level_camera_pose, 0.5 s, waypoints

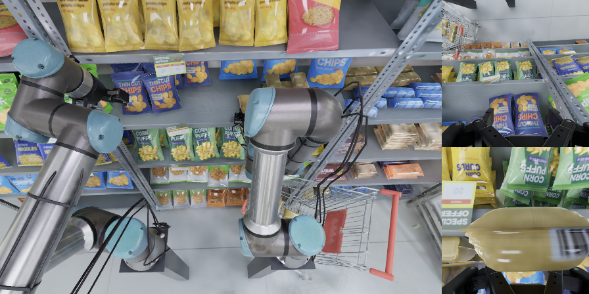R 128 836 721, -4 37 93, -100 -1 -4, 64. L -343 569 521, 1 89 45, -100 1 1, 88. Camera 877, 1 85 53, 100 -1 0
R532709430496537593400499496064 L414642380501589545400501501088

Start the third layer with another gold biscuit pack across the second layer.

R532707430496538592400500496071
